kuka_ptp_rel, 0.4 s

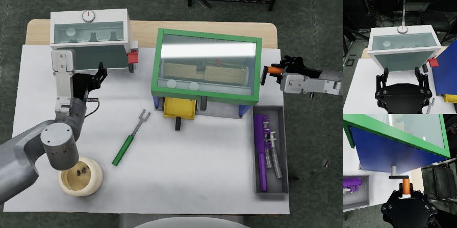R joints 59 67 -80 -88 22 -8 36, 495 -240 142, 43 61 -66, 87 -8 49, 17. L joints -55 74 80 -128 -94 8 54, 472 254 215, 84 0 -54, -1 -100 0, 69. Camera 176 40 1036, 22 0 -98, 1 -100 0

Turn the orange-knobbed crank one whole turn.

R: PTP_REL {A1 -0.24, A2 2.74, A3 -0.05, A4 -3.91, A5 0.31, A6 1.01, A7 -0.69}
R: GRIP(12.1)
L: GRIP(69.0)
